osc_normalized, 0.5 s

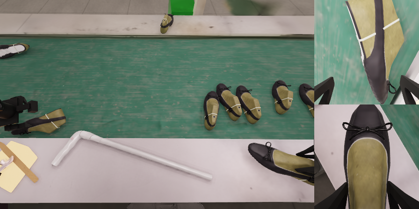R 279 -410 151, 23 41 -88, 87 -50 -1, 51. L 494 625 73, 31 -1 -95, -92 -23 -30, 87. Base. Head 0 57. Camera 161 62 674, 55 -1 -84, 0 -100 1

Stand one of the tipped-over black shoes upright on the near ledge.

[0.020, -0.021, -0.158, -0.005, -0.025, 0.010, 0.76, -0.018, 0.006, -0.014, 0.002, 0.011, 0.001, -0.91, 0.000, 0.000, 0.000, 0.000, 0.000]
